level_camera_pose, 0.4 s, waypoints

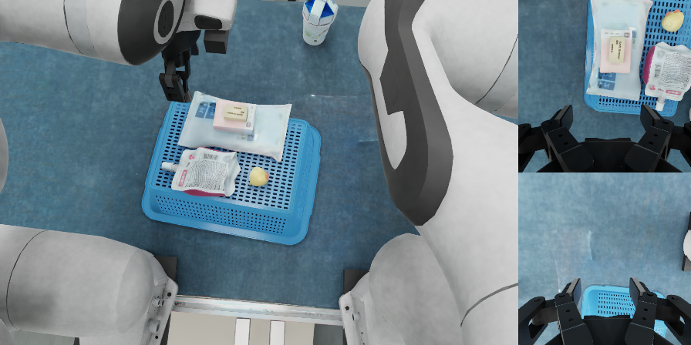R 247 556 284, 0 100 0, -6 0 -100, 56. L -111 553 338, 1 100 0, -9 0 -100, 78. Camera 804, 0 95 30, 100 0 0
R562639321500600500494500400056 L472638334501600500491500400078

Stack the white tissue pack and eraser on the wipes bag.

R562639321501600500495500400056 L455629338500600500493500400078
